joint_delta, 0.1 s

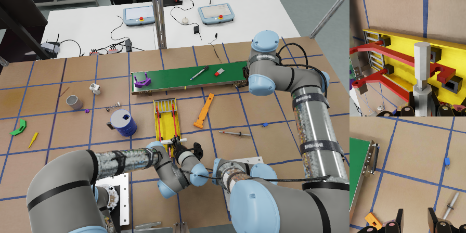R joints 73 -109 113 -105 -101 59, 406 -413 304, 7 -24 -97, -97 -26 -1, 35. L joints -157 -107 -128 -33 138 18, 239 -14 104, 68 25 -69, -71 0 -70, 23. Camera -36 -11 1019, 42 -3 -91, -11 -99 -2

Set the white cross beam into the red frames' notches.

R500500500500500500499 L501494497509500500478
